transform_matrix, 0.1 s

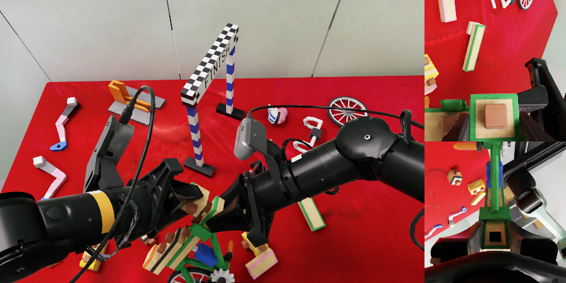R 155 3 248, -19 82 -54, -85 13 51, 31. L 168 48 280, 34 -68 -65, 35 -55 76, 31. Camera 13 -3 693, 52 3 -85, -1 -100 -4
right matrix: -0.485 -0.853 -0.194 0.155 -0.555 0.129 0.822 0.003 -0.676 0.506 -0.536 0.248; gripper: 0.031
left matrix: 0.870 0.352 0.345 0.168 0.490 -0.548 -0.678 0.048 -0.050 0.759 -0.649 0.280; gripper: 0.031

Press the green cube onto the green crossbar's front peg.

right matrix: -0.484 -0.853 -0.194 0.155 -0.557 0.129 0.821 0.003 -0.675 0.505 -0.538 0.248; gripper: 0.000
left matrix: 0.869 0.354 0.344 0.169 0.491 -0.547 -0.678 0.047 -0.052 0.758 -0.650 0.278; gripper: 0.000
